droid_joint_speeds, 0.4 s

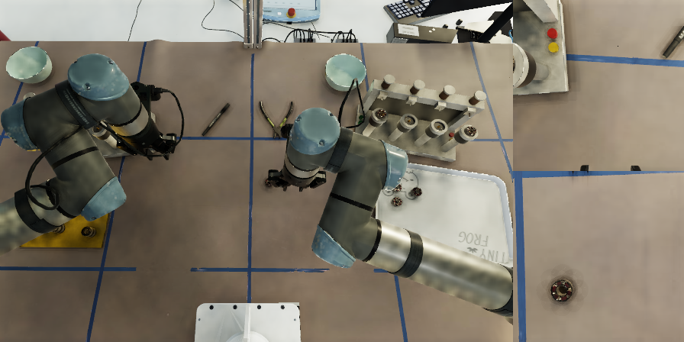R joints 30 -54 98 -94 110 70, 410 -119 93, 0 0 -100, -4 -100 0, 39. L joints -42 -120 -101 -87 -118 -61, 485 234 132, 0 0 -100, 5 -100 0, 39. Camera 186 -21 802, 35 0 -93, 0 -100 0

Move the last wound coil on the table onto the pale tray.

[-0.03, 0.08, -0.20, 0.13, -0.02, 0.01, 0.55, -0.32, 0.38, -0.08, -0.12, -0.18, 0.26, 0.55]
